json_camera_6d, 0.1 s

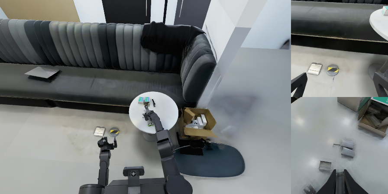R 7 168 1418, -35 -4 93, 87 -38 31, 11. L -306 345 1211, -6 -52 85, 100 -4 5, 99. Camera 1229, 0 -62 -78
{"right": {"position": [0.007, 0.168, 1.418], "rotation": [-0.346, -0.922, -0.174, 0.869, -0.385, 0.310], "gripper": 0.011}, "left": {"position": [-0.306, 0.345, 1.211], "rotation": [-0.008, -0.854, -0.520, 0.998, -0.038, 0.048], "gripper": 0.099}}

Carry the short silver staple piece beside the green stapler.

{"right": {"position": [0.007, 0.168, 1.418], "rotation": [-0.347, -0.922, -0.174, 0.869, -0.386, 0.310], "gripper": 0.006}, "left": {"position": [-0.308, 0.344, 1.210], "rotation": [-0.008, -0.854, -0.520, 0.998, -0.039, 0.048], "gripper": 0.099}}
